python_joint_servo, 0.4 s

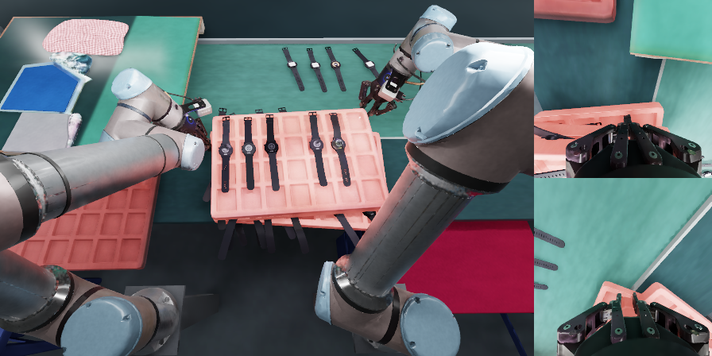R joints 69 -59 87 -100 -78 -146, 608 -335 79, -21 31 -93, -83 -55 0, 25. L joints 71 -75 124 -148 -111 67, 492 179 61, 3 -39 -92, 100 6 0, 0. Camera 73 1 759, 40 -1 -91, -1 -100 1
right.servo_j([1.205, -1.034, 1.516, -1.738, -1.357, -2.547])
right.gripper.move(0.025)
left.servo_j([1.242, -1.308, 2.162, -2.588, -1.932, 1.162])
left.gripper.move(0.000)

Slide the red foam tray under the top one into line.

right.servo_j([1.216, -1.025, 1.502, -1.736, -1.354, -2.542])
left.servo_j([1.261, -1.319, 2.177, -2.591, -1.932, 1.168])
